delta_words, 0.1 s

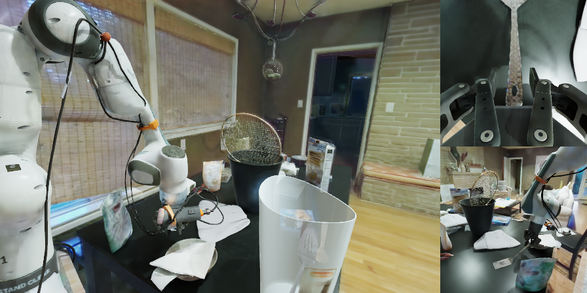R -164 481 704, -9 96 26, 95 0 32, 45. Camera 547, 0 21 98, 100 -2 0

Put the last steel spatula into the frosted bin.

R right 2 away 6 tipaway 0 close 40
